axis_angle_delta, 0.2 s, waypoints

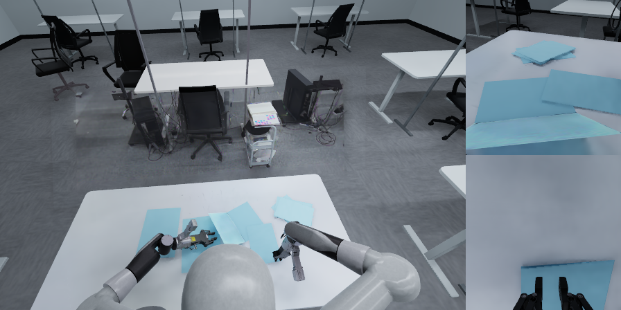R 335 -225 59, -8 19 -98, -20 96 20, 19. L 446 111 59, 36 -83 -42, -91 -42 5, 25. Camera -45 -22 1183, 70 2 -71, 1 -100 -2

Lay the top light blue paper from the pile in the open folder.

right position: -0.5 0.9 0.3; rotation: -0.90 -0.37 0.21 3.3; gripper: 2.0
left position: 0.0 0.0 0.0; rotation: -0.97 0.23 0.03 0.1; gripper: 2.4
